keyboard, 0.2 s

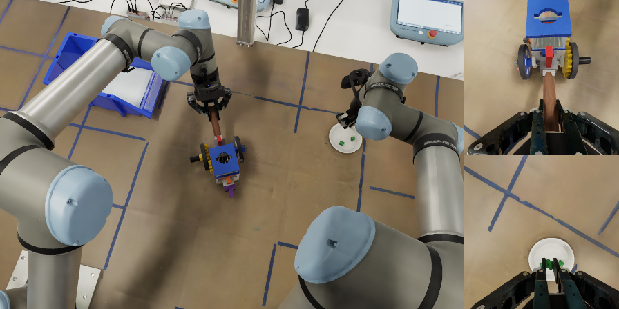R 372 890 390, -1 100 0, 96 1 29, 15. L -57 873 408, 12 90 -41, -98 3 -22, 23. Camera 972, 0 95 31, 100 0 0

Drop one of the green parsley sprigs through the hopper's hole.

R> a2 r11 s1 x15 L> x23
